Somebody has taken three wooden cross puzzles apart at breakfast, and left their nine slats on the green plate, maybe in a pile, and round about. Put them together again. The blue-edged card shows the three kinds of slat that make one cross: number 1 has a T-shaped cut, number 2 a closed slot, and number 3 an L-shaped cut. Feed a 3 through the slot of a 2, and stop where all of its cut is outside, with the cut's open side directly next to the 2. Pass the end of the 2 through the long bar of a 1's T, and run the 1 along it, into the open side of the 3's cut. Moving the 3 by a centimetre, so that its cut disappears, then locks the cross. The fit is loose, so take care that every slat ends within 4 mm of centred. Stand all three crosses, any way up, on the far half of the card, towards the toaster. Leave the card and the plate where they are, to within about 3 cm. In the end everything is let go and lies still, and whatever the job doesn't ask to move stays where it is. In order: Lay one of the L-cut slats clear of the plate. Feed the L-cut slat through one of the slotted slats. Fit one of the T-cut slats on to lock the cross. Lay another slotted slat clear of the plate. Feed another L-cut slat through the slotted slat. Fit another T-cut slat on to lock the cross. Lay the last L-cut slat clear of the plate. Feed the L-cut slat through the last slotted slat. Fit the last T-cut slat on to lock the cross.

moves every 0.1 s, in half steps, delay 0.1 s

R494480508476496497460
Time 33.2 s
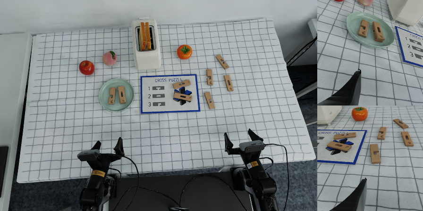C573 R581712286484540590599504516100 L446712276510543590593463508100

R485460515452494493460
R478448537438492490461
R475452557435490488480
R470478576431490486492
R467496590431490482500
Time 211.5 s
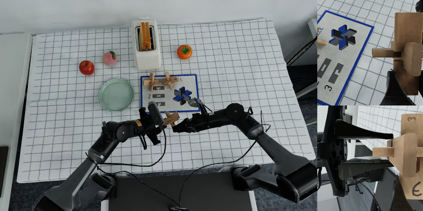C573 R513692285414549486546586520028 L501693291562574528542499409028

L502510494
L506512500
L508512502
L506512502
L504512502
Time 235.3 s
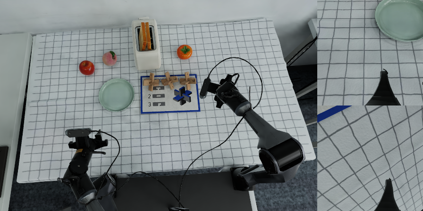C573 R573713332524590536534457584046 L429707284495572570600500507044

R566492404501548554500
R553490405507548554500
R537490412513548555500
R527492419517548553500
R518492429523548549500
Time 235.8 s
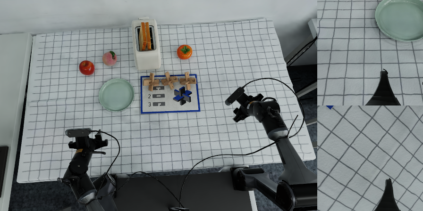C573 R588709311503594534574475563046 L429707284495572570600500507044

R514492437527550548500
R509492448534550544500
R508494458538550540500
R508494468540550536500
R512494473542552532500
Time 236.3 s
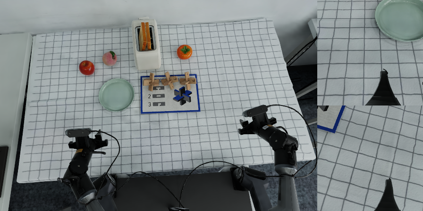C573 R591707298491583554596492527046 L429707284495572570600500507044

R507496486531534522500
R504498496517518511500
R502498504508506504500
R502500504
R502502504
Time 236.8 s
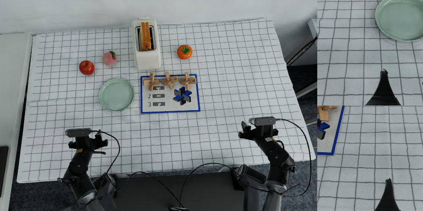C573 R592706295494572569600500509046 L429707284495572570600500507044

R502502504
hold
hold
hold
hold
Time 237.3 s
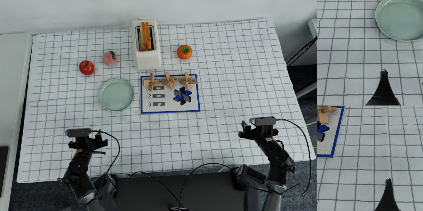C573 R592706296494571570600500508046 L429707284495572570600500507044

hold
hold
hold
hold
hold
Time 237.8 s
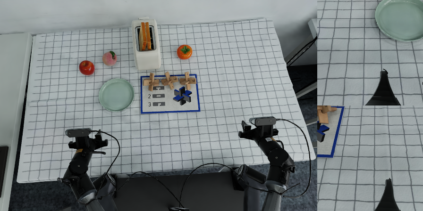C573 R592706296494571570600500508046 L429707284495572570600500507044

hold
hold
hold
hold
hold
